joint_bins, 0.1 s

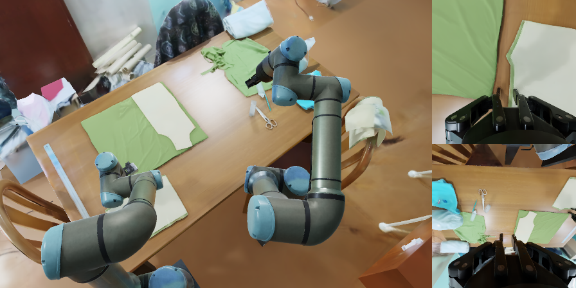R joints 45 -127 111 -95 -70 -42, 373 -358 409, 47 2 -88, -3 100 1, 24. L joints 67 -78 127 -139 -90 -117, 463 257 19, 0 0 -100, -100 -8 0, 34. Camera -165 229 1276, 40 -31 -86, -61 -79 0

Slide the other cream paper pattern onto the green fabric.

128 128 128 128 128 128 70 128 128 128 128 128 128 0
